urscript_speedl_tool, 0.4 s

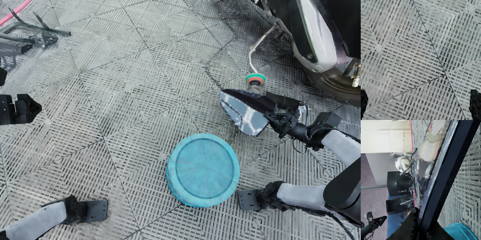R 360 581 269, -78 18 60, 14 98 -11, 7. L -407 415 199, -5 87 49, 100 1 8, 94. Camera 744, 4 92 39, 100 -4 0

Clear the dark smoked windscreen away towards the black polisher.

speedl(in_tool([0.024, 0.179, -0.065, -0.07, 0.15, -0.01]), a=5) # right
rq_move(255) # right
speedl(in_tool([0.000, 0.000, 0.000, 0.00, 0.00, 0.00]), a=5) # left
rq_move(0) # left
